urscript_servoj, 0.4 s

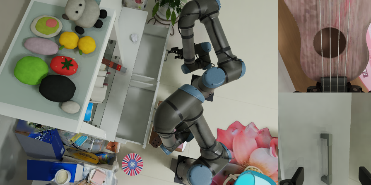R joints -144 -165 -141 66 126 45, 238 -563 216, 70 0 -71, -71 0 -70, 87. L joints -127 -141 -149 21 92 72, 161 -8 194, 1 0 -100, -94 33 -1, 33. Camera 331 201 1658, 6 -26 -96, -97 -23 0
servoj([-2.5110, -2.8798, -2.4650, 1.1524, 2.2049, 0.7902]) # right
rq_move(3) # right
servoj([-2.2214, -2.4632, -2.6012, 0.3705, 1.6040, 1.2547]) # left
rq_move(158) # left

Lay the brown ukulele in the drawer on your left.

servoj([-2.2217, -2.0871, -2.5936, 0.0389, 1.6258, 1.2008]) # left
rq_move(255) # left
